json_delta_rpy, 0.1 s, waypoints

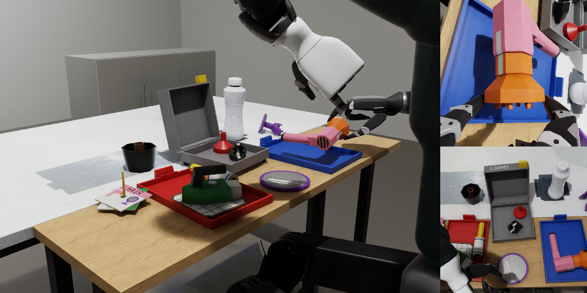R 348 -214 75, 49 54 -68, 73 18 66, 54, tips 21 57 204, 18 131 202, 3 69 135, -20 76 137, -43 84 138. L 236 51 197, 25 -62 -74, -94 1 -33, 57, tips 5 76 186, 9 153 181, 20 97 133, 42 104 129, 65 111 125. Camera -164 746 349, 67 -68 -29, -72 -70 0

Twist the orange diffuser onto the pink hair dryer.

{"right": {"position": {"x": -1.0, "y": -5.8, "z": -4.8}, "rotation": {"roll": -1.9, "pitch": -0.4, "yaw": 0.1}, "grip": 0.09, "thumb": {"thumb_x": 0.1, "thumb_y": -0.2, "thumb_z": 0.0}, "index": {"index_x": 0.0, "index_y": 0.1, "index_z": 0.0}, "little": {"little_x": 0.0, "little_y": 0.0, "little_z": -0.1}}, "left": {"position": {"x": -7.6, "y": 8.7, "z": 1.8}, "rotation": {"roll": -0.5, "pitch": 0.4, "yaw": 0.0}, "grip": 0.71, "thumb": {"thumb_x": 0.1, "thumb_y": 1.1, "thumb_z": -0.1}, "index": {"index_x": 0.0, "index_y": -0.3, "index_z": 0.0}, "little": {"little_x": 0.0, "little_y": 0.0, "little_z": -0.1}}}
